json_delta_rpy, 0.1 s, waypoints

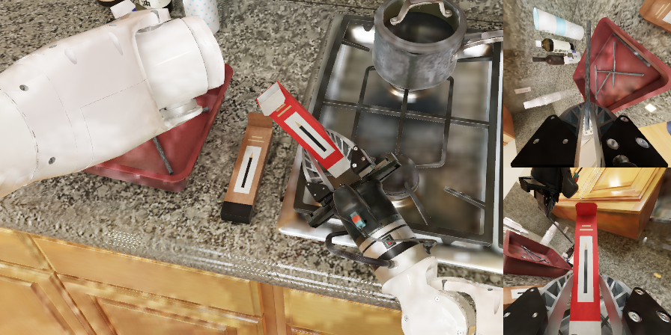R 556 -31 143, 82 53 20, 36 -76 53, 37. L 603 245 226, 60 41 -68, -60 -33 -73, 6. Camera -13 -19 839, 60 9 -79, 6 -100 -7

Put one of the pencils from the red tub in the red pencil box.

{"right": {"position": {"x": -1.0, "y": 1.0, "z": -0.5}, "rotation": {"roll": 0.1, "pitch": 0.0, "yaw": -0.3}, "grip": 0.27}, "left": {"position": {"x": -7.9, "y": -25.4, "z": 42.1}, "rotation": {"roll": 11.1, "pitch": 2.8, "yaw": -14.0}, "grip": 0.00}}
